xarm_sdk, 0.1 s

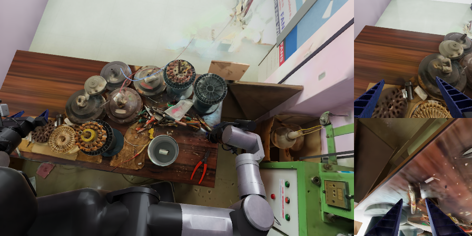R 232 -532 38, 28 11 -96, -46 89 -4, 45. L 437 217 206, 79 -12 -60, -14 -99 2, 103. Camera 98 -331 949, 25 -5 -97, -20 -98 0
right.set_servo_cartesian([232.3, -531.7, 38.0, -177.8, 17.1, -151.7])
right.set_gripper_position(367)
left.set_servo_cartesian([436.9, 217.1, 205.6, 178.3, -53.5, -6.7])
left.set_gripper_position(850)

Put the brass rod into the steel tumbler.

right.set_servo_cartesian([234.5, -530.6, 19.4, -178.1, 17.0, -151.8])
right.set_gripper_position(374)
